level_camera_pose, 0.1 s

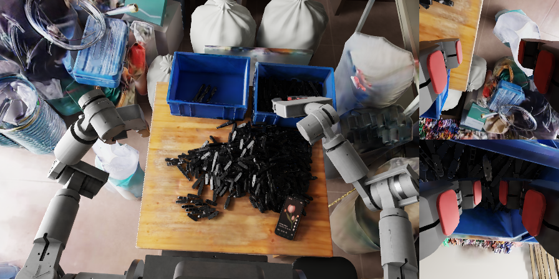R 320 1200 716, -9 81 58, -99 0 -15, 42. L -307 1102 511, -6 97 24, -98 -1 -18, 106. Camera 1291, 0 91 41, 100 0 0
R580800429491581558401500485042 L423776378494597524402499482106

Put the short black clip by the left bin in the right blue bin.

R580790425491581558401500485059 L424775378494597524402499482106
